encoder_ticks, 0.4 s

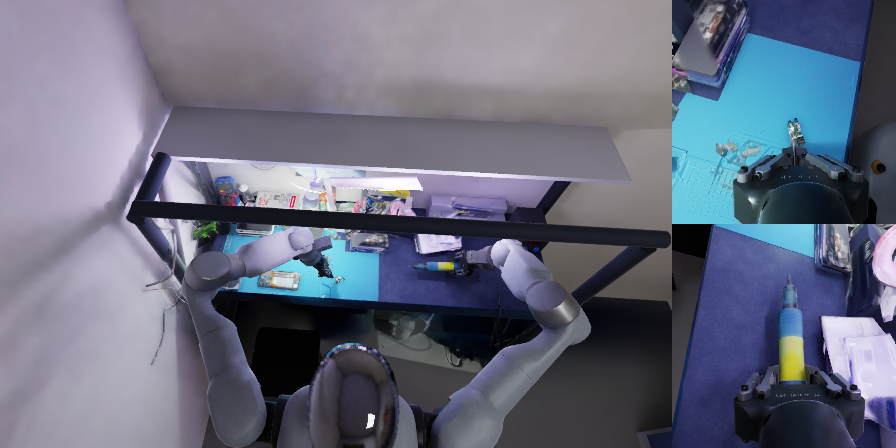R joints 40 48 -124 63 51 23 -35, 614 -362 70, 31 39 -87, 94 4 35, 34. L joints -23 -58 90 -73 -64 32 38, 561 77 32, 6 -37 -93, -96 -27 5, 3. Camera -100 19 1361, 56 4 -83, 7 -100 0
2506,2592,635,2765,2626,2304,1645,34,1782,1391,3078,1222,1322,2412,2479,3

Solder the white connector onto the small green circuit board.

2396,2593,676,2574,2713,2420,1533,0,1782,1391,3078,1222,1322,2412,2479,0
